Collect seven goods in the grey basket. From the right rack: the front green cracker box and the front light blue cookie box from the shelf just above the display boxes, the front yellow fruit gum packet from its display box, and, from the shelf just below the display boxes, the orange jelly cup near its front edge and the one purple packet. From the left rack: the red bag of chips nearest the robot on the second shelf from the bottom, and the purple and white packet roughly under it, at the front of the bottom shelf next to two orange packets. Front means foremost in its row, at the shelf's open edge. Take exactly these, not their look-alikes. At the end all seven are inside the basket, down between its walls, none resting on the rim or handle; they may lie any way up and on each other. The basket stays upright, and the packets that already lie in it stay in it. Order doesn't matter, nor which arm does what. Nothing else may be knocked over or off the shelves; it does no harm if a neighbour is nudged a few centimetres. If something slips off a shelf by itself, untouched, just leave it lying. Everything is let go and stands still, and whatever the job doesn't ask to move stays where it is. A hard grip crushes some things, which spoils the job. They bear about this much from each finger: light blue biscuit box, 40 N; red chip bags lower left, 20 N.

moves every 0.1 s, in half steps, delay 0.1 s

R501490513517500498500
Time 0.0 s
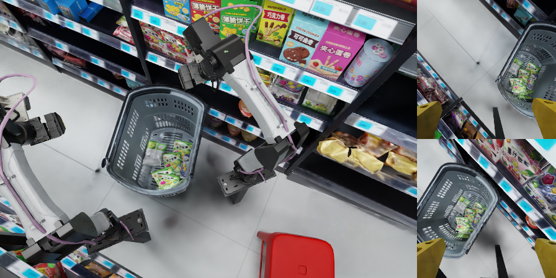C567 R496667375481587545593501538094 L383667328479587545592502538094

R505480526534500493500
R507460541556504490500
R509438549574506490500
R514420556584512492500
R522414558590520493500
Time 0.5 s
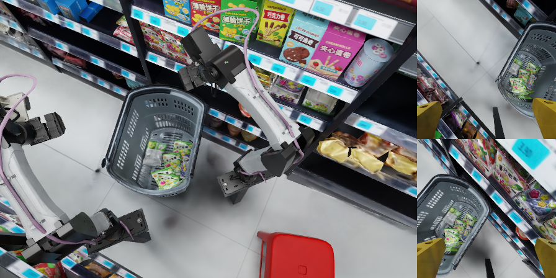C567 R497666378485577562592488537094 L383667328479587545592502538094

R527406555589528497500
R530402550588536501500
R537398537586544509500
R543398526583550514500
R553404510577558523500
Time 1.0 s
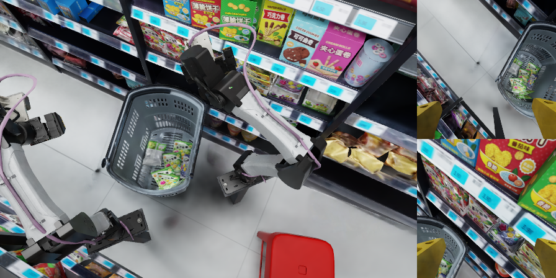C567 R500657385498541591594471515094 L383667328479587545592502538094

R560406497573562531500
R569420493565564541500
R578432491559564548500
R572444516544548541500
R563456539530532531500
